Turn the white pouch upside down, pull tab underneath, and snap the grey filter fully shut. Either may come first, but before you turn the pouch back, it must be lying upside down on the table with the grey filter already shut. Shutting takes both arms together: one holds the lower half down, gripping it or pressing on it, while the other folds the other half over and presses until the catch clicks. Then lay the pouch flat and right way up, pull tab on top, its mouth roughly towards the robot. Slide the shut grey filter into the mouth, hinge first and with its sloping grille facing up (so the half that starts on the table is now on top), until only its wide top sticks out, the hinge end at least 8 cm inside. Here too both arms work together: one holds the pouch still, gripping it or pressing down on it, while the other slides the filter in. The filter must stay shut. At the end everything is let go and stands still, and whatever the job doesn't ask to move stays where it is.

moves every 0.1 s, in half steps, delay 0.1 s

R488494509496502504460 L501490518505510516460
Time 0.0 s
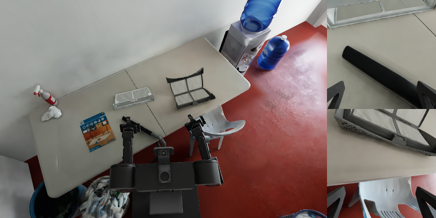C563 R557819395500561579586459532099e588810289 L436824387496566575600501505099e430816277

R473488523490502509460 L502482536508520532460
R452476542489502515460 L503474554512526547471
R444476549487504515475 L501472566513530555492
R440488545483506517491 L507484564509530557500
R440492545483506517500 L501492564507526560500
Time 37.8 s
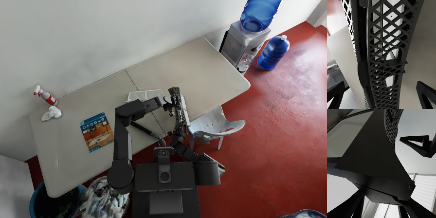C563 R536807382536492593446417514044e589807305 L523809420560576523424564488098e441734367

L526522495
L522516495
L520514497
L520514497
L522518493
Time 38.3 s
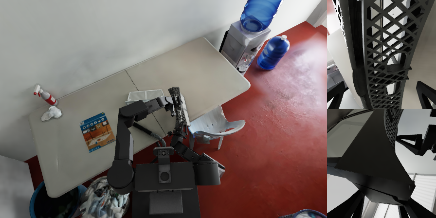C563 R536807382536492593446417514044e589807305 L526812421560576523424564488098e445737368

L522518491
L520512491
L516506493
L514504493
L514504493
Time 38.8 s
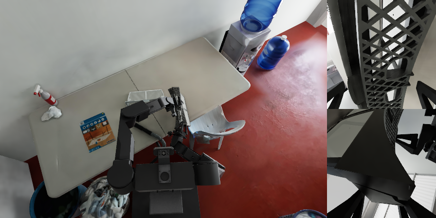C563 R536807382536492593446417514044e589807305 L527814422560577523424563488098e447738367

L514504491
L514504491
L512504491
L508502494
hold
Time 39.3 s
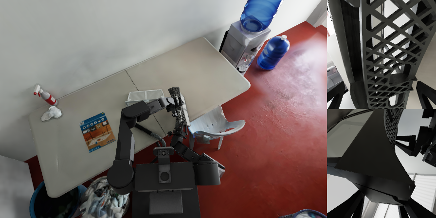C563 R536807382536492593446417514044e589807305 L529815421560577523424564488098e448739367

hold
hold
L500500500500500500460
L500500500500500500460
L500500500500500500460
L502498500500500500460
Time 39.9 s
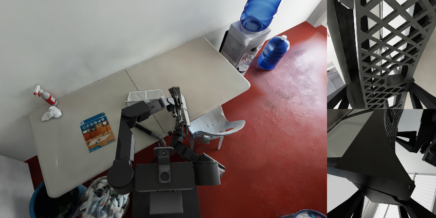C563 R537807382536492593446417514044e589807305 L529815421560577522423563488077e448739367

L502498500500500500460
L502498500500500500460
hold
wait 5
R500500500500500500537
R500500500500500500537
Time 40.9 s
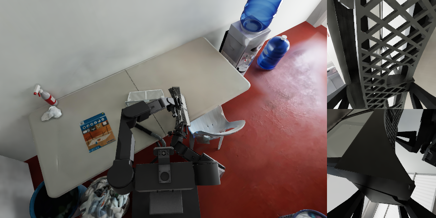C563 R537807382536492593446417514045e589807305 L529815421560577522423563488077e449739367

R500500500500500500533
R500500498500500500513 L496500502
L494500502
L494500502
L494500502
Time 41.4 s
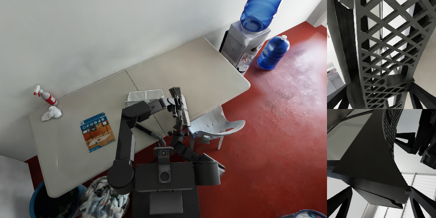C563 R537807382536492593446417514079e589807303 L529815420560577522423563489077e449739367

hold
R498500490
R499500480
R496498458500498504500
R495496438498496506500e497516432 L496500502
R503492446493492522500e506514422 L496496502
R514494463486492539500 L494494502
R522476491487488551500 L490472500
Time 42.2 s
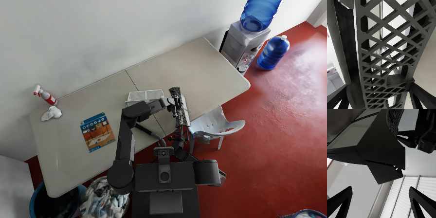C563 R536808372533500595453413516079e590808293 L529815420560577522423563488077e448738367

R532474504487488557500 L488450497500498500490
R544476504487490555500 L476426493504488490490
R538478504485488555500 L469414486509478482490
R540474504485488553500 L448430463509466476490
R542474506487488555500 L442442449513458473490
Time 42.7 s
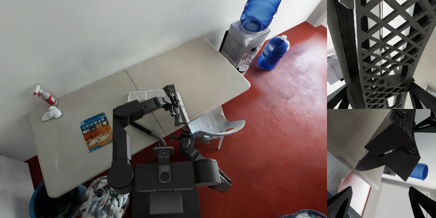C563 R540806373511529595502404529079e598805284 L520804421559573536429567478077e434736366

R542474506487490553500 L441460435513456471490
R542478506485490551500 L442482425511454473490e395590439
R533474524484490549500 L441486431513452475490e417592436
R528476537482490543500 L441484441515450475490
R506472578480492535500 L434498449515448481490
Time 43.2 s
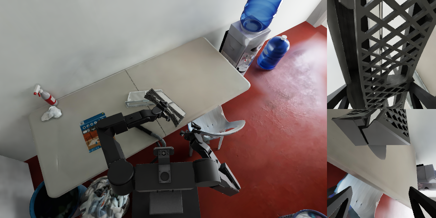C563 R545801375478543588544424548079e607798280 L498799412542553573460584462077e408753353

R497478608475498527500 L430504457515446485490
R476478631475500523500 L426522460513444489490
R456492626471498523500 L424536464510442491490
R436512619467496520500 L425548472506444492490
R432522615465498516500 L427554480504448494490
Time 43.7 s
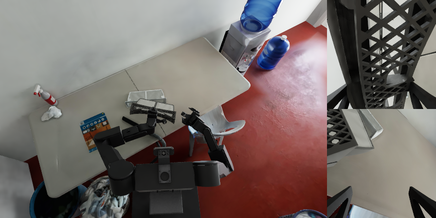C563 R537795400462555574557450566079e601798308 L477804403499540592491591460077e402771340

R425532608465500514500 L446558497502462496490e514564459
R419536606465500512500 L462562508500474498490e520558465
R413546598465500512500 L489548511500486498490
R413550594468502508500 L505538512
R410558586468502506500 L507514512
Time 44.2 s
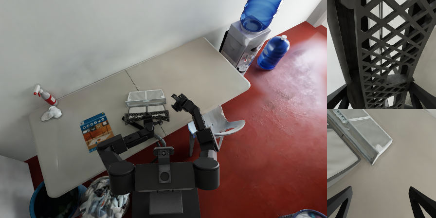C563 R518801426454567558560476576079e581793337 L465818402477539589503592461077e403783331

R408560582468502504500 L508502506
R423556568472502501500 L510498502
R439550553478502499500 L510498502e508516490
R477540525486502497500 L510498502e508516490
R498528504490502498500 L510498500
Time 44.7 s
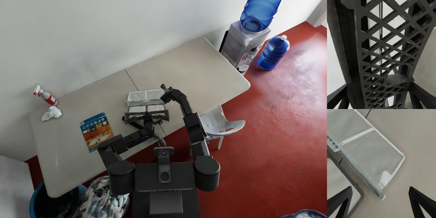C563 R498809443451575545562493578079e562780355 L465819403476538589502592461077e404784331

R506518496 L508498500
R504512498 L504500500
R504510498
R506510498
R504506498
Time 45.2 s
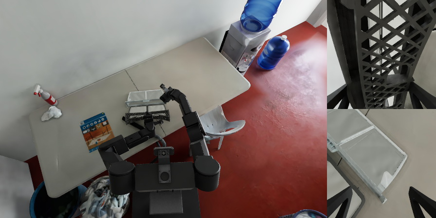C563 R498811444451576544562494578079e560779356 L466819403477538589503592461077e405785330

R502506498
R502506498
R502506498
hold
hold
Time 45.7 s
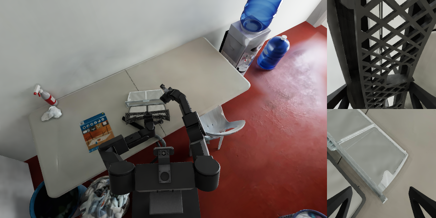C563 R498812443452576543562495578079e560779356 L466819403477538589503592461077e405785330

hold
hold
R500500500500500500460
R500500500500500498460
R500500500500500498460
R500498500500500500460
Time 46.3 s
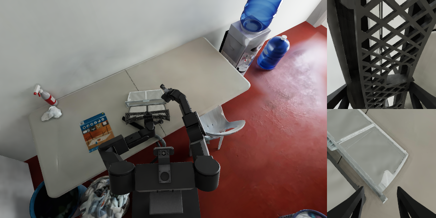C563 R498812443452576543562495578038e560779356 L466819403477538589503592462077e405785330

R500498500500500500471
R500498502500500500489
hold
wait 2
R500504502
R498512500
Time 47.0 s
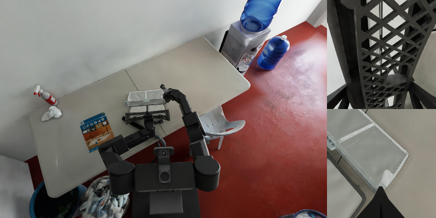C563 R498812443452576543562495578000e560779356 L466819403477538589503592462077e405785330

R500530500 L498500504
R498542500 L494498508
R500550498498498498500 L489498517
R498548496 L485500525500498498490e498504496
R496536496 L482506539e504504500
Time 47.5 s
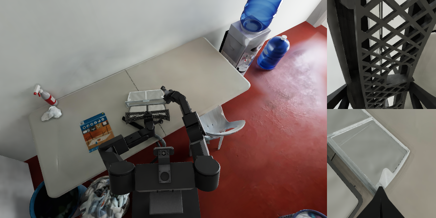C563 R499818444451575544562494578000e560779356 L466819404477538590503592461077e405785330

R496534494 L484510547502498498490
R496532490494498496500 L489518552504498502490
R497530486494498496500 L485512559506496502490
R497530486494498496500 L487508563506498502490
R495530486494498496500 L485506559506498502490
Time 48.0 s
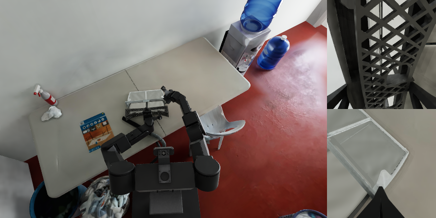C563 R499820446450574545562494578000e560778357 L464824416478537590504593463077e409786332

R497528486494500496500 L486502539504496502490
R495528486494500496500 L488500535504496502490
R495528484494498498500 L494496536
R495528484494498498500 L492494536506498500490
R497530484494500498500 L492490532506498500490
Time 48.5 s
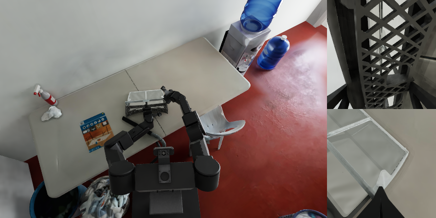C563 R499820446451574545562493578000e560778357 L462827424477535591504594465077e413786335

R495528486494498498500 L491494526
R495528484494498498500 L495490526
R497528484494500496500 L495488526
R497528486494500496500 L495490524504500500490
R495528484494498498500 L495490524
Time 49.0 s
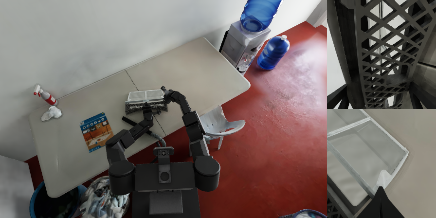C563 R499820446451575545562493578000e560778357 L461828428477534591503594466077e415785337

R497528484 L495490522
R497528484 L495490516
R497528486 L496490510
R497528486 L496490508
R497528486494500498500 L496490508
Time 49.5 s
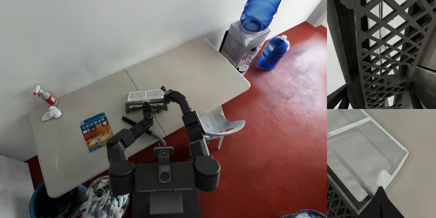C563 R499820446451575545562493578000e560778357 L461828430477533591503594467077e416785338

R497528486494500498500 L496488508
R497528486 L498490508
R497528486494498498500 L498492504
R497528486494498498500 L498494502
R497528486494500498500 L500494502
R497528486494500498500 L500496502
